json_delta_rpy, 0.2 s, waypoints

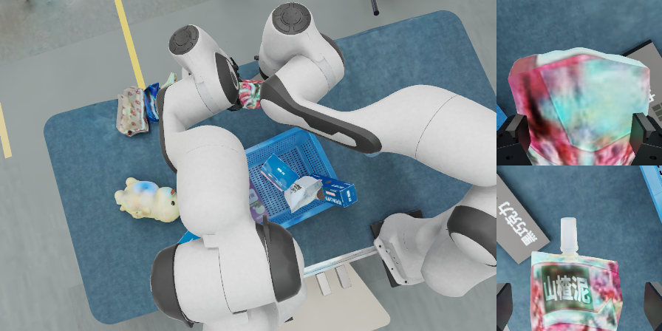R 518 49 256, 1 6 -100, -95 30 1, 85. L 545 128 200, -8 -30 -95, 97 -26 0, 62. Camera 204 208 1158, 14 -4 -99, -29 -96 0

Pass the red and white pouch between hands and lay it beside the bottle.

{"right": {"position": {"x": -2.8, "y": -1.9, "z": 3.6}, "rotation": {"roll": -0.2, "pitch": 0.0, "yaw": -0.4}}, "left": {"position": {"x": -4.8, "y": -0.8, "z": 2.9}, "rotation": {"roll": 0.2, "pitch": -0.4, "yaw": 0.0}, "grip": 0.25}}
